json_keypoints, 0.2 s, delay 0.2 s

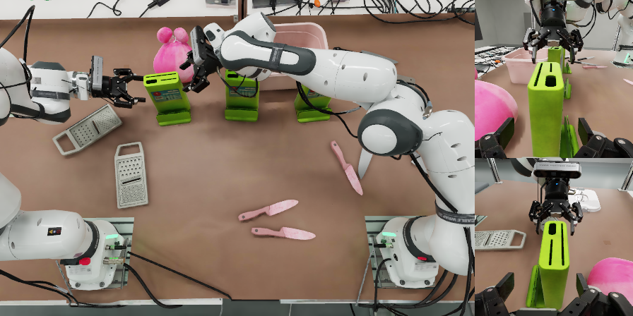R 527 220 199, -12 79 -60, 99 16 0, 84. L 515 364 155, 12 -94 -32, -99 -13 0, 83. Camera -45 29 1035, 32 1 -95, -1 -100 -1
{"right": {"points": [541.8, 125.4, 270.5, 475.5, 212.4, 198.7, 578.4, 228.5, 198.8]}, "left": {"points": [500.6, 476.8, 194.2, 463.7, 357.5, 155.5, 566.3, 370.8, 155.1]}}

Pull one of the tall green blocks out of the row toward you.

{"right": {"points": [545.2, 163.4, 240.3, 484.5, 252.7, 169.7, 578.9, 265.8, 169.3]}, "left": {"points": [504.9, 441.6, 175.1, 473.1, 323.3, 134.2, 567.4, 336.3, 134.3]}}
